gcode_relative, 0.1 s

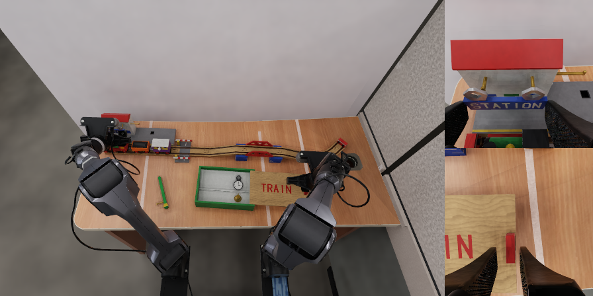R 203 -276 89, 17 -1 -99, -8 -100 0, 22. L 427 401 86, 76 -3 -64, -4 -100 -1, 75. Camera -130 13 921, 50 -1 -86, -2 -100 0

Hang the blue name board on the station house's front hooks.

T1 G91 G1 X0.0 Y0.0 Z0.0 A0.0 B0.0 C0.0 S21.7
T2 G91 G1 X0.6 Y-0.3 Z-2.3 A0.0 B0.0 C0.0 S71.0
